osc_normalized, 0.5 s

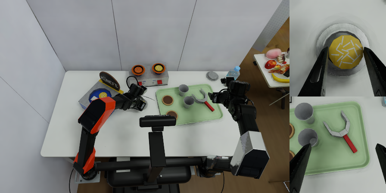R 300 -351 228, 76 -1 -65, -1 -100 0, 86. L 361 44 38, 45 -35 -82, -61 -79 1, 48. Camera -169 40 955, 53 -2 -85, -1 -100 1

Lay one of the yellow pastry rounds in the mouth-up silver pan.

[0.000, 0.000, 0.000, 0.000, 0.000, 0.000, -0.82, 0.007, -0.008, -0.033, 0.009, -0.004, -0.006, -0.16]
